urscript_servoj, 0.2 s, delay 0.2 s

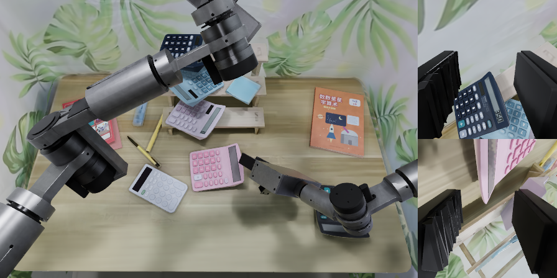R joints -5 71 -11 -104 5 64 -30, 416 -42 77, 64 50 -58, -6 79 61, 40. L joints -9 93 -43 -57 -18 86 -27, 651 34 358, 78 -12 -61, -44 -80 -41, 42. Camera 118 81 779, 46 -2 -89, -2 -100 1
servoj([-0.0818, 1.2423, -0.1836, -1.8074, 0.0915, 1.1243, -0.5278]) # right
rq_move(113) # right
servoj([-0.1647, 1.6204, -0.7523, -0.9963, -0.3178, 1.4948, -0.4762]) # left
rq_move(107) # left

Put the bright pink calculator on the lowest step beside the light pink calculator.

servoj([-0.1475, 1.3324, -0.1725, -1.6177, 0.0411, 1.0339, -0.5249]) # right
rq_move(111) # right
servoj([-0.1599, 1.6246, -0.7481, -1.0015, -0.3110, 1.4940, -0.4835]) # left
rq_move(109) # left
